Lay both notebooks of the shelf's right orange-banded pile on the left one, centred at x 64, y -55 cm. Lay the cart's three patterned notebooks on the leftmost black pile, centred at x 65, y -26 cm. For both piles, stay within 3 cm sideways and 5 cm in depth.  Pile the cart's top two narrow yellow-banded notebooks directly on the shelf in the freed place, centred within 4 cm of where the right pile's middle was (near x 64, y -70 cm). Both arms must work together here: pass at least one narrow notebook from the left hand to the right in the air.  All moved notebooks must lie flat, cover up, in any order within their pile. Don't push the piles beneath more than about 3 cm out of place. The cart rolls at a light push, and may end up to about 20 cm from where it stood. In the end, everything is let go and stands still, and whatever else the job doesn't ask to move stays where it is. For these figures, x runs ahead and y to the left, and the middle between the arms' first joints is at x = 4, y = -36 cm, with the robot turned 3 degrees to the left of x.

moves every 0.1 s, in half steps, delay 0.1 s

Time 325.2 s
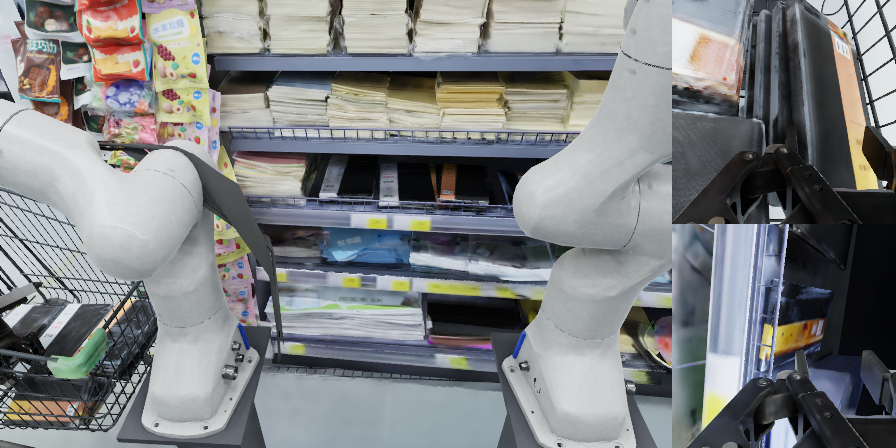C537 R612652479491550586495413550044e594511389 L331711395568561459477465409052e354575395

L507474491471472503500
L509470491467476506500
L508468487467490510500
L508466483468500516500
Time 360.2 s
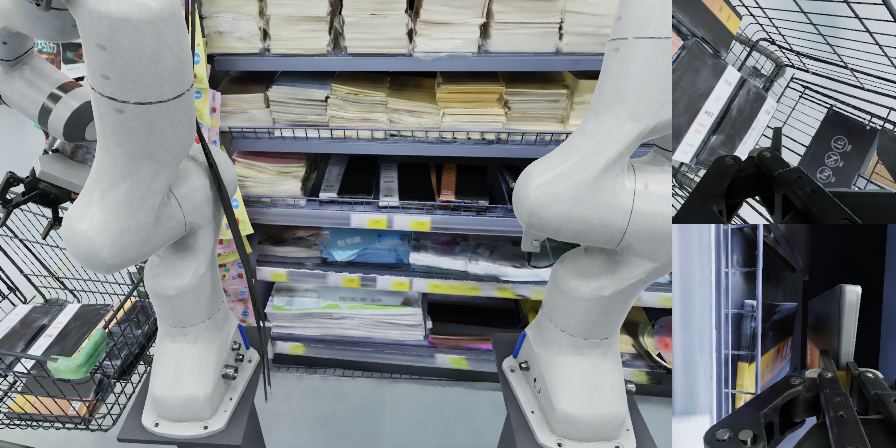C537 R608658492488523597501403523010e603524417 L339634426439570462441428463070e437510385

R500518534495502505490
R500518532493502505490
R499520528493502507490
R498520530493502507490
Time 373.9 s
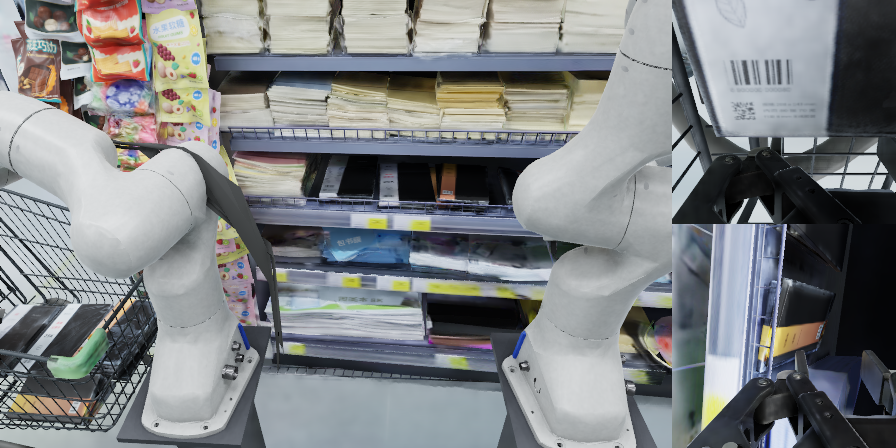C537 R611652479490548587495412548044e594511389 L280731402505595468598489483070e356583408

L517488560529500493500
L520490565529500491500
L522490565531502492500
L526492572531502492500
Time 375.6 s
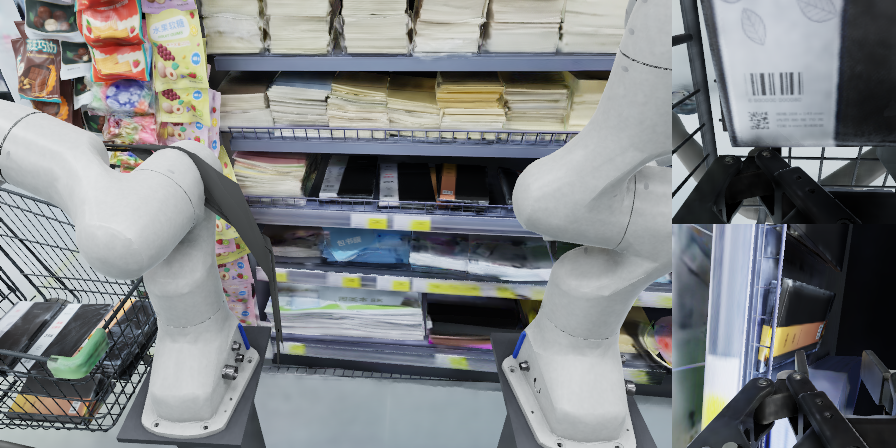C537 R611652479490548587495412548044e594511389 L280731409508598483598490485070e354582402

hold
L502500504
L502500504
L502500502
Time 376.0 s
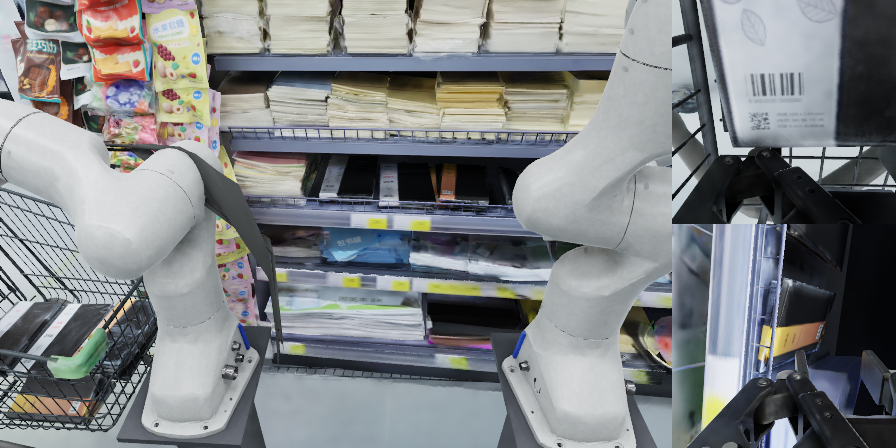C537 R611652479490548587495412548044e594511389 L280731409507598482598490485070e355583402

L502500502
L508490503502502498500
L516480502502504496500
L517480512502504496500
L520480520502504496500
L520480520502504496500
L519480524
L519480526
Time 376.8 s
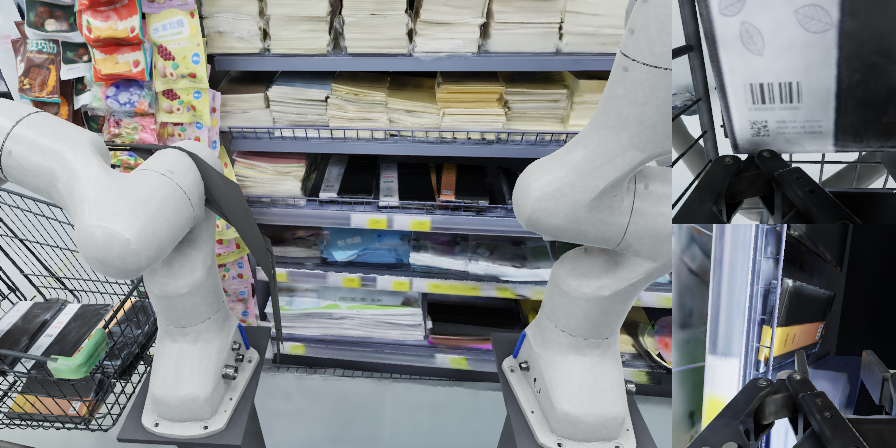C537 R611652479490548587495412548044e594511389 L280731410507598482598490484070e355583403

L521480529
L522480533
L522480537
L522480537
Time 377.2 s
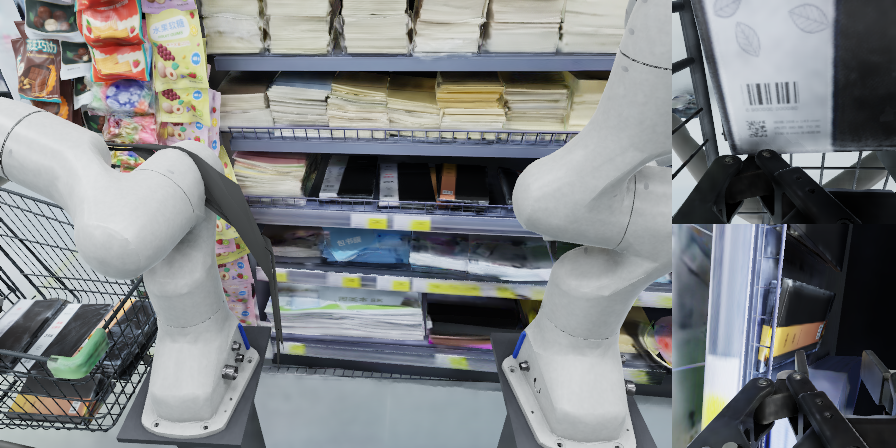C537 R611652479490548587495412548044e594511389 L280731412507598482598490483070e355583404

L522480533
L521482527
L520482520
L518482518
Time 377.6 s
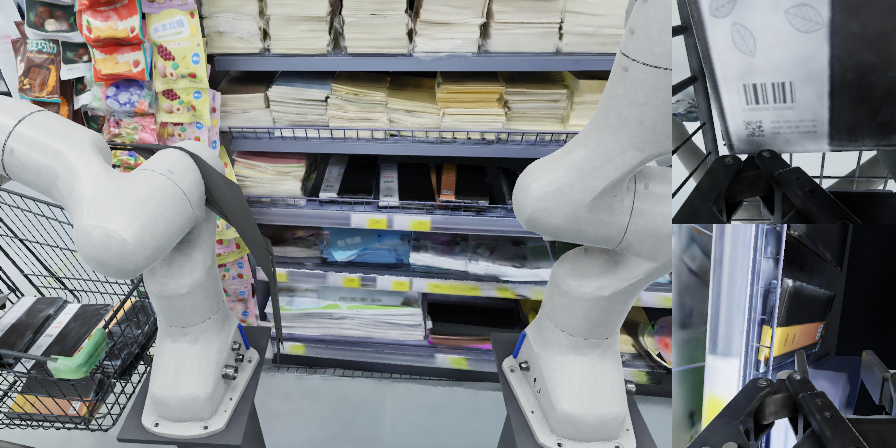C537 R611652479490548587495412548044e594511389 L280731414507598482598490483070e355582405

L518482518
L518482518
L518482516
L519482512
L515484506
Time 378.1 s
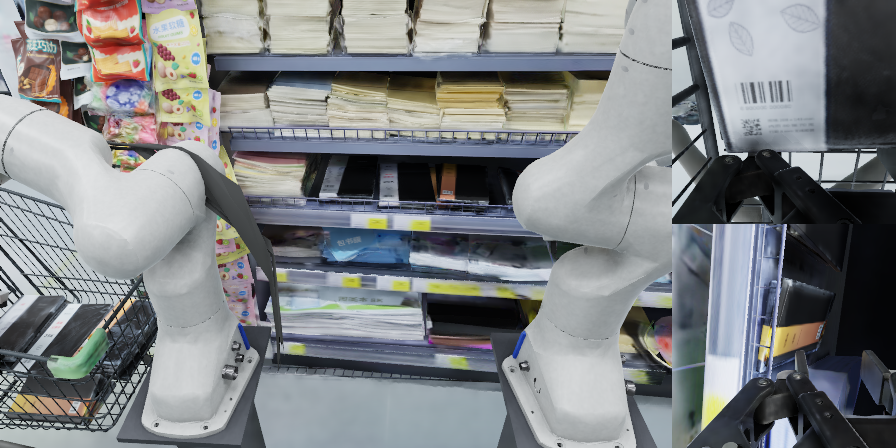C537 R611652479490548587495412548044e594511389 L281730415507598483598490482070e355582405

L510488501
L504490498
L502492498
L498494498
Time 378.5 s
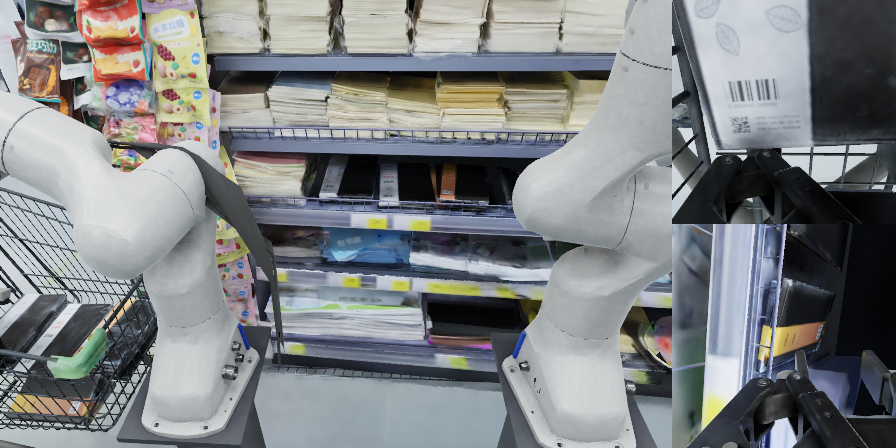C537 R611652479490548587495412548044e594511389 L283729417509598483598488483070e356580405

L496496498
L494496497
L492498497
L492498497
L492498497
L492498497
L492498497
L492498497
L495498507506500501500
L498498518512500499500
L499500528516500500500
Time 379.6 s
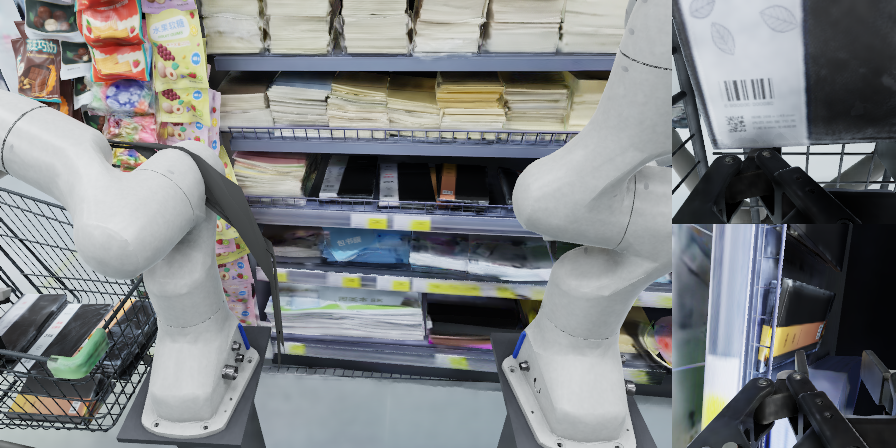C537 R611652479490548587495412548044e594511389 L284729417509598483598488483070e356580405

L499500538520498500500
L501500544520498500500
L500502548520498500500
L499504540516498502500
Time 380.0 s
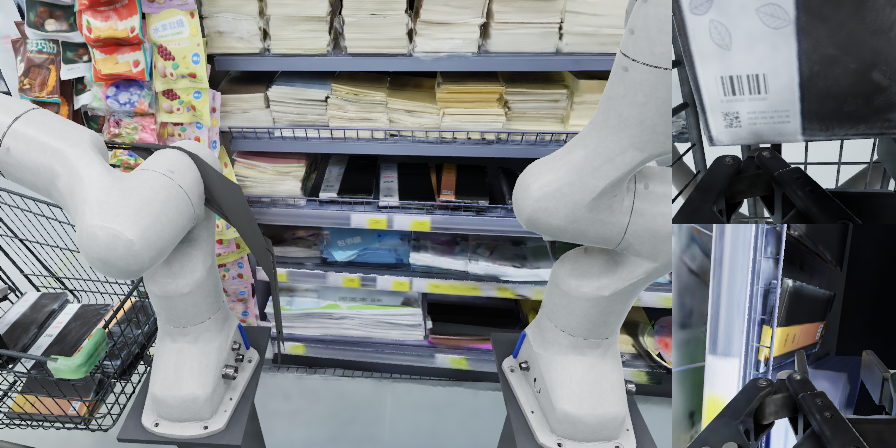C537 R611652479490548587495412548044e594511389 L284728419511599491598487482070e355579402

L501508540514498502500
L504512537514498502500
L504514537512500501500
L504514535512500501500
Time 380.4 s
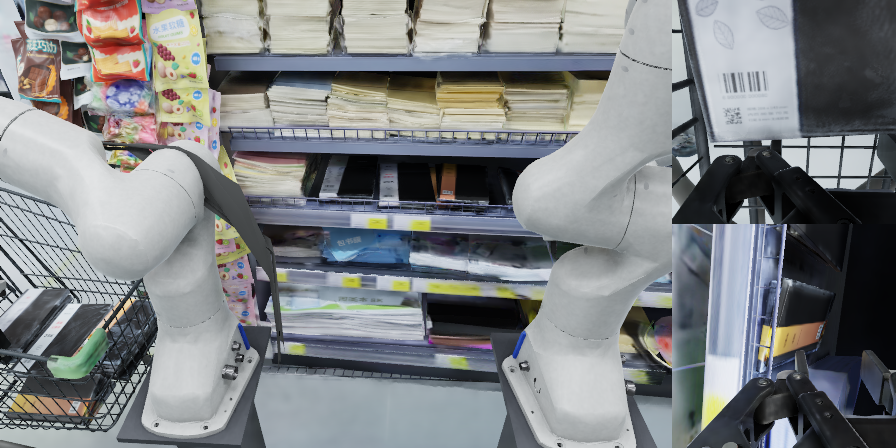C537 R611652479490548587495412548044e594511389 L284727423512599497598487483070e355578400

L506516535512500501500
L508518537512500501500
L508518535512500501500
L510518533510500501500
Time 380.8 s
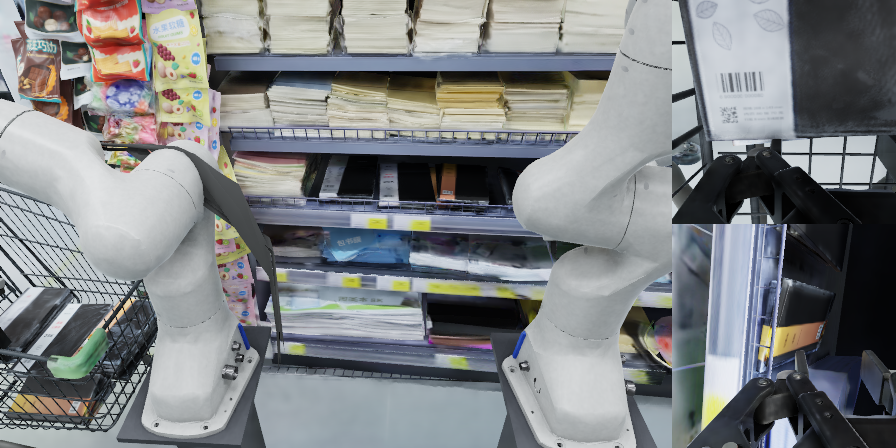C537 R611652479490548587495412548044e594511389 L284727425512599500598488483070e354578398

L510520533508500501500
L510520531506500501500
L510520531506500501500
L510520531506500501500
L510520531
L511520529
L513520530
L513520530
L513520530
L513520530
L513520530
L513520530
L507510511496502502500
L503498492485502504500
L499496478477504505500
L498494464471504507500
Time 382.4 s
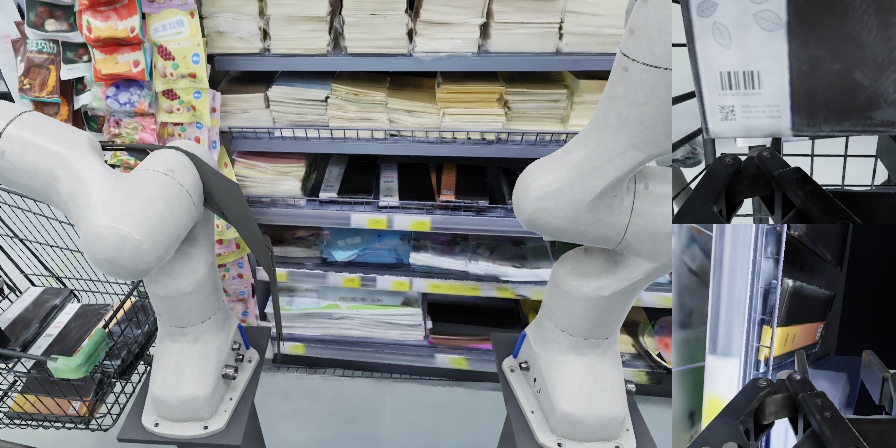C537 R611652479490548587495412548044e594511389 L283726425512599501598489482070e354578398

L499498462473504505500
L502504452475502503500
L502510446477502503500
L504512446480500502500
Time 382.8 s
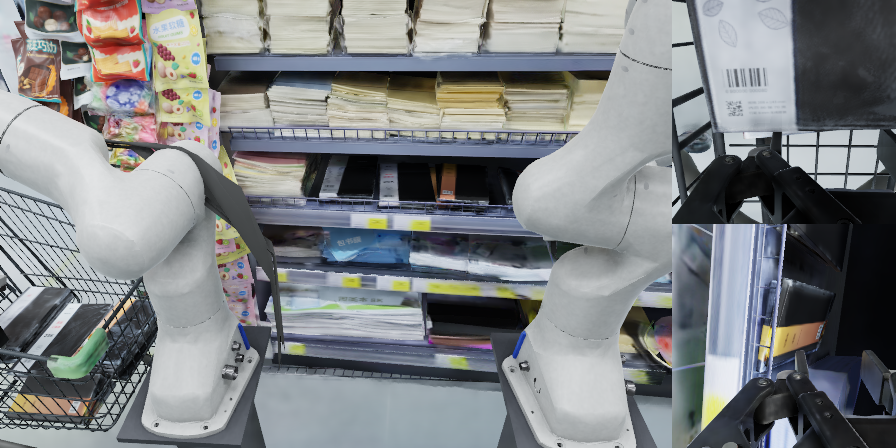C537 R611652479490548587495412548044e594511389 L282725424509599494598490481070e355577402

L508518451482500500500
L509522459484498500500
L508528463486500500500
L508530467486500500500
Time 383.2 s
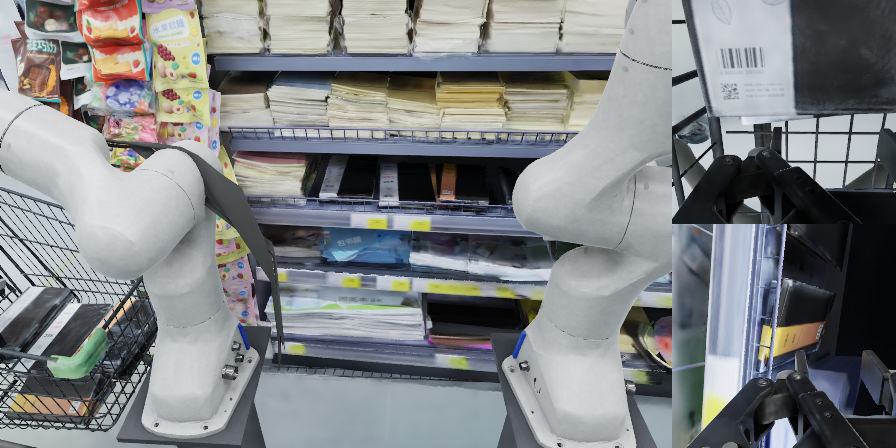C537 R611652479490548587495412548044e594511389 L282725421509599491598490482070e356577403

L508534469486500500500
L508536471488500501500
L505532472488500501500
L501528474488500503500
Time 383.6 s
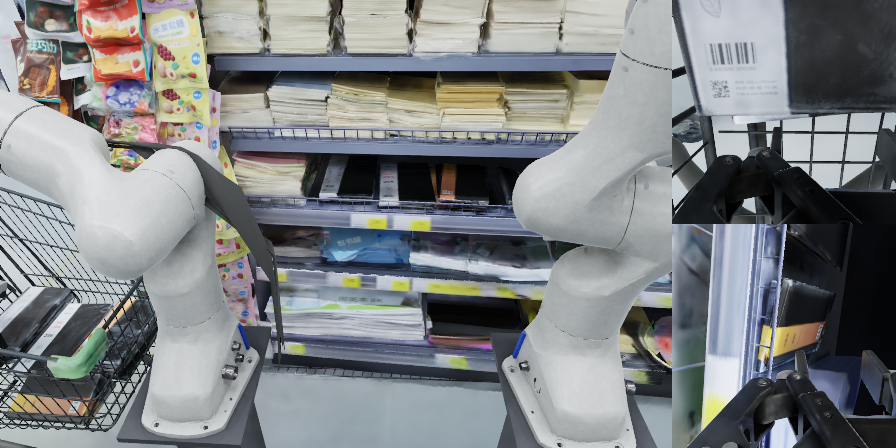C537 R611652479490548587495412548044e594511389 L283727420509599490598489482070e355578403

L499526476488500503500
L497524475488502503500
L497524475488502503500
L496522479490502503500
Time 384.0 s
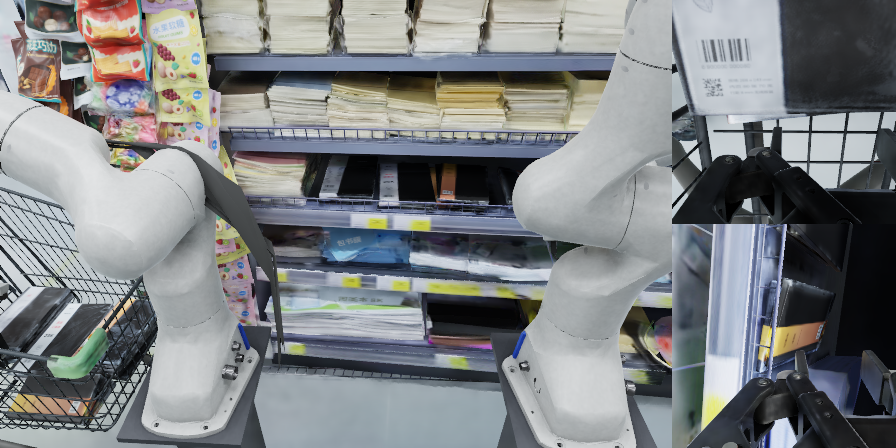C537 R611652479490548587495412548044e594511389 L284728419509599488598489482070e355578403

L495516489494500501500
L493510495
L492504499
L494498499
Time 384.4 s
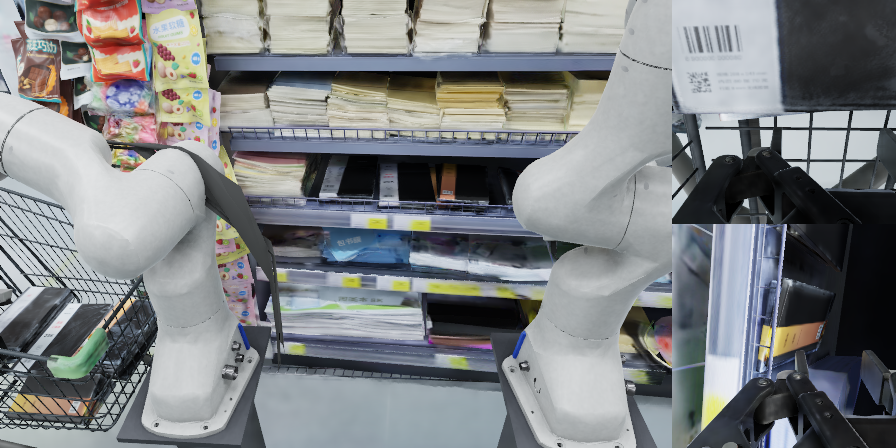C537 R611652479490548587495412548044e594511389 L284730417509598485598489482070e355581405

hold
L502496500
L504498500
L506498499
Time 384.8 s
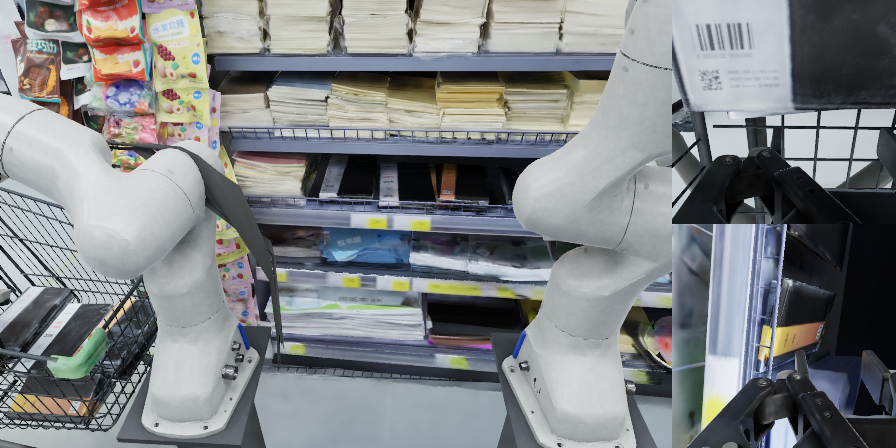C537 R611652479490548587495412548044e594511389 L282730417508599485598489482070e355581405

L506498499
L506498499
L506498499
L504498500
L504498500
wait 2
L504494504
L503492508
L504492517
L505492523
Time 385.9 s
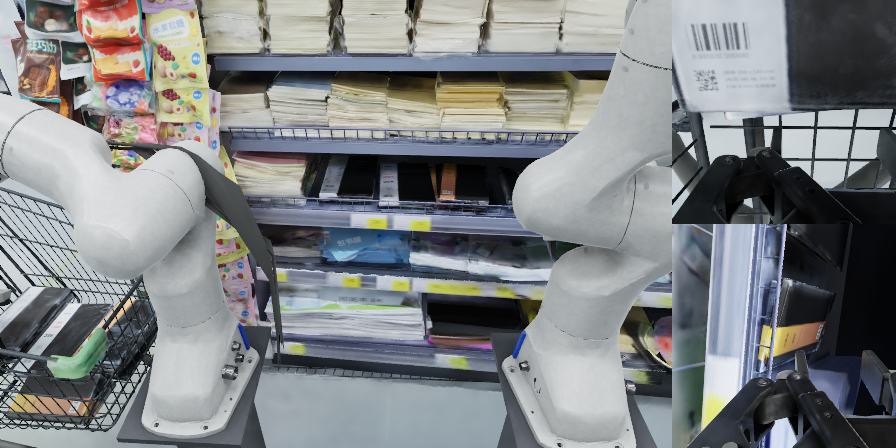C537 R611652479490548587495412548044e594511389 L283730417509598485598489482070e355581405

L507492527
L507492529
L506492531502500500500
L504492531
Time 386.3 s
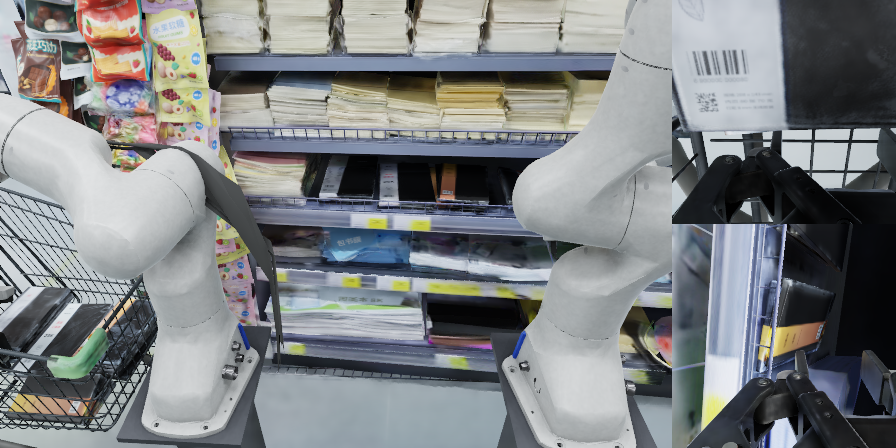C537 R611652479490548587495412548044e594511389 L284731420509599485598489482070e356581405

L506492535
L507494539
L507494543
L509494545
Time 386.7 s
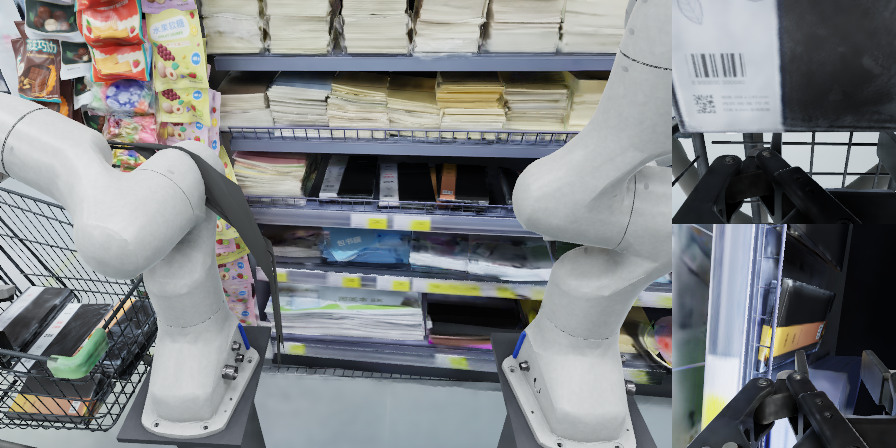C537 R611652479490548587495412548044e594511389 L284730421509599485598489483070e356581406

L508496547
L509496543
L507498539
L506498535
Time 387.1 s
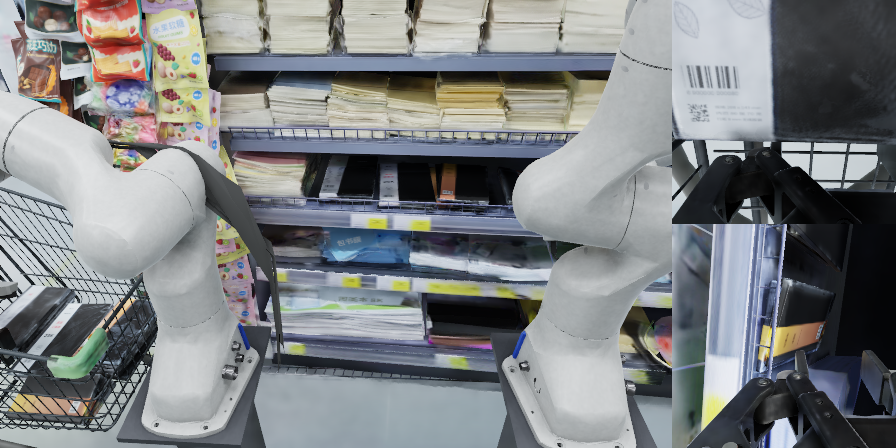C537 R611652479490548587495412548044e594511389 L284730423509599485598489483070e356581407

L506498535
L506498535
L506498535
L506498533
L505498529
L505498527
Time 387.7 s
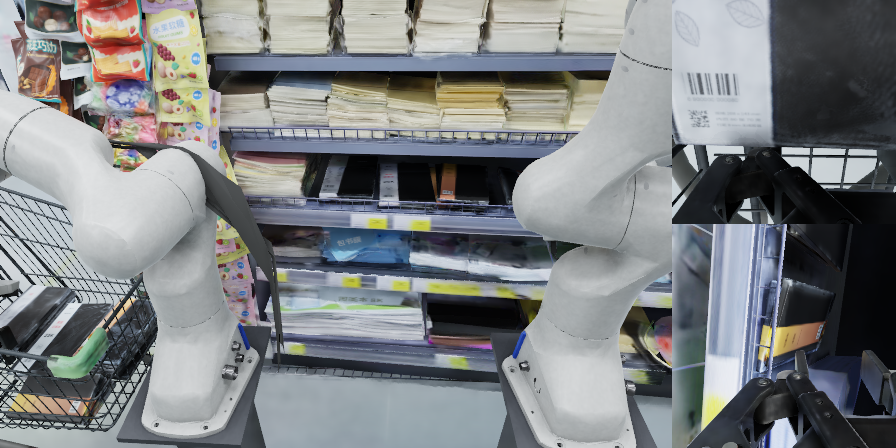C537 R611652479490548587495412548044e594511389 L284730424509598485598489482070e356581407

L503498525
L504498521
L502498518
L502498518
